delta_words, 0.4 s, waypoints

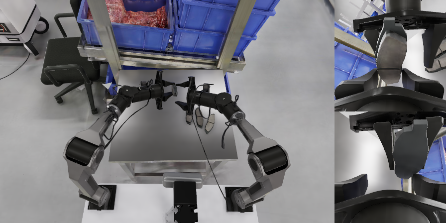R 67 748 484, -75 46 48, 0 -72 69, 73. L 34 725 495, 82 37 43, 0 76 -64, 37. Camera 948, 2 88 47, 100 -2 0

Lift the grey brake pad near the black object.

R left 9 up 30 near 11 tipaway 3 ccw 3 tipleft 3 close 1 L right 1 down 2 near 1 cw 1 close 37
